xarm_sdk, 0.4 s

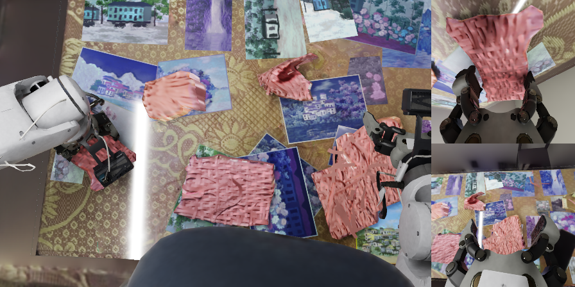R 462 -238 206, 82 13 -56, 15 -99 0, 121. L 343 325 14, 0 0 -100, -74 67 0, 92. Camera 179 28 1029, 21 4 -98, 20 -98 0
right.set_servo_cartesian([462.4, -237.5, 205.8, -179.5, -55.8, 8.2])
right.set_gripper_position(850)
left.set_servo_cartesian([343.5, 325.1, 13.7, -180.0, -0.2, -132.1])
left.set_gripper_position(650)

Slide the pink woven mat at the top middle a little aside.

left.set_servo_cartesian([363.3, 340.4, 12.5, -180.5, 0.3, -149.5])
left.set_gripper_position(638)
